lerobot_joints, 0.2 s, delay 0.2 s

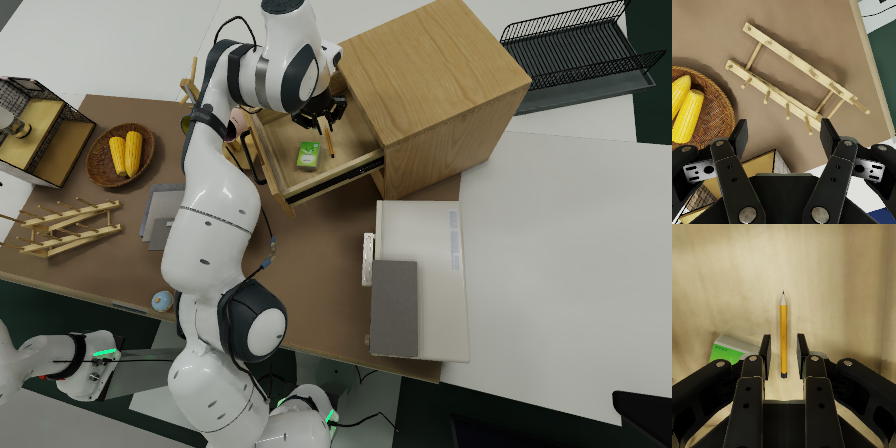R joints 24 39 -41 -56 26 90 -31, 725 -355 256, 6 0 -100, 40 -92 2, 26. L joints -41 -36 39 -120 22 90 113, 398 504 302, 0 -1 -100, -88 47 0, 70. Camera 255 -583 921, 30 20 -93, 20 -97 -15
{"right_j1.pos": 24.2, "right_j2.pos": 38.8, "right_j3.pos": -41.5, "right_j4.pos": -55.9, "right_j5.pos": 25.5, "right_j6.pos": 89.8, "right_j7.pos": -31.5, "right_grip.pos": 30, "left_j1.pos": -41.1, "left_j2.pos": -35.8, "left_j3.pos": 39.2, "left_j4.pos": -119.7, "left_j5.pos": 21.6, "left_j6.pos": 89.7, "left_j7.pos": 113.2, "left_grip.pos": 80}

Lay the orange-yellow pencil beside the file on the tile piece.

{"right_j1.pos": 23.7, "right_j2.pos": 39.8, "right_j3.pos": -40.9, "right_j4.pos": -56.2, "right_j5.pos": 25.6, "right_j6.pos": 89.2, "right_j7.pos": -31.5, "right_grip.pos": 29, "left_j1.pos": -41.1, "left_j2.pos": -35.8, "left_j3.pos": 39.2, "left_j4.pos": -119.7, "left_j5.pos": 21.6, "left_j6.pos": 89.7, "left_j7.pos": 113.2, "left_grip.pos": 80}
